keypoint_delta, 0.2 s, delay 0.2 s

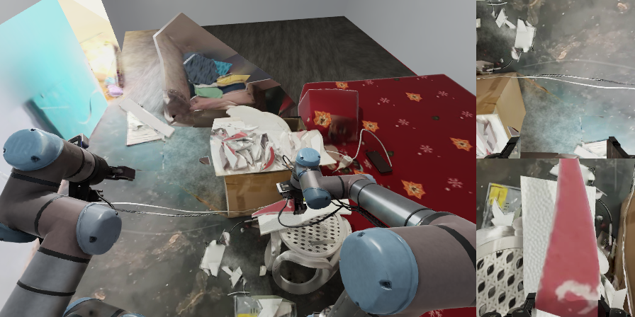R 212 901 527, -1 100 -1, -23 1 97, 61. L -376 565 433, -2 88 47, -100 -2 -2, 88. Camera 974, -2 75 66, 100 2 0

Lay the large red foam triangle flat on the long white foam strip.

R500505493492500540510499461
